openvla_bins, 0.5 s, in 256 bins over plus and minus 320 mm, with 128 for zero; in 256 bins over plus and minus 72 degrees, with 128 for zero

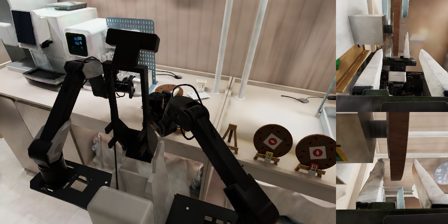R 42 -79 947, 52 -51 69, 1 -80 -60, 42. L -106 -111 989, 99 11 -7, 5 -80 -60, 60. Camera 652, 0 -81 -59

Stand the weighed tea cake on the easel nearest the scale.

128 128 128 129 128 128 0 128 128 128 128 128 128 156
